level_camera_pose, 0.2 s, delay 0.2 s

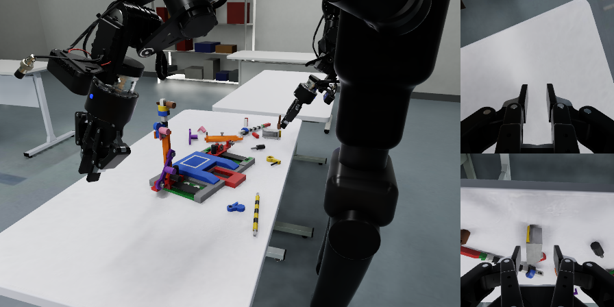R 207 405 1218, -48 87 11, -24 0 -97, 46. L -247 264 529, -40 91 -1, -71 -30 64, 23. Camera 470, 0 40 92, 100 0 0
R552601555452587511476500403046 L438566382460591499429470564023

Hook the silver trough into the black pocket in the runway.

R552602555452587512476500403047 L435568381458591496432471568023
